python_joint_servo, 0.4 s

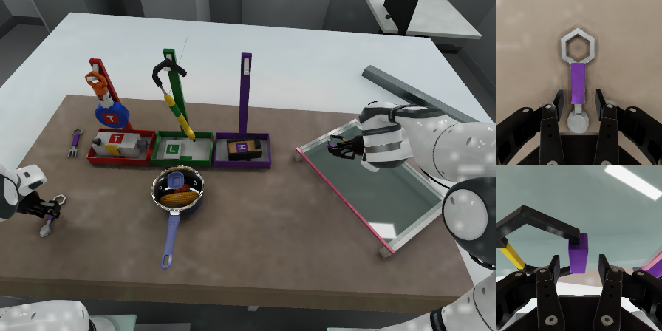R joints 0 15 1 -124 76 155 81, 654 -357 80, 50 42 -76, -57 82 8, 48. L joints 8 -12 23 -159 3 153 30, 337 627 22, 7 0 -100, 3 -100 0, 45. Camera 5 0 851, 57 -2 -82, 4 -100 5
right.servo_j([-0.009, 0.253, 0.024, -2.158, 1.322, 2.705, 1.421])
right.gripper.move(0.048)
left.servo_j([0.136, -0.201, 0.408, -2.769, 0.057, 2.671, 0.517])
left.gripper.move(0.045)

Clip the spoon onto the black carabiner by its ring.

right.gripper.move(0.008)
left.servo_j([0.136, -0.199, 0.408, -2.769, 0.057, 2.676, 0.517])
left.gripper.move(0.004)
